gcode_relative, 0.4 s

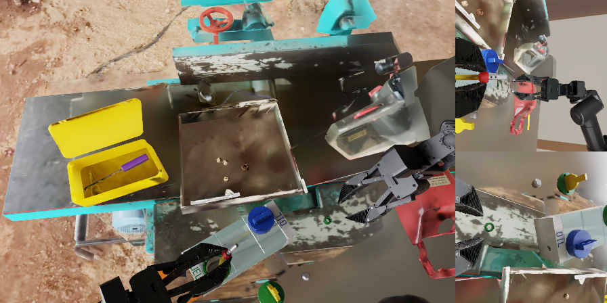R 264 -305 57, 10 56 -82, 99 -17 0, 31. L 289 -23 126, 3 -98 -18, -100 -3 0, 15. Camera 173 34 757, 42 -23 -88, -48 -88 0

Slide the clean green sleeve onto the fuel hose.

T1 G91 G1 X1.5 Y5.8 Z-10.4 A0.1 B-0.2 C-0.2 S31.6
T2 G91 G1 X0.0 Y0.0 Z0.0 A0.0 B0.0 C0.0 S0.0
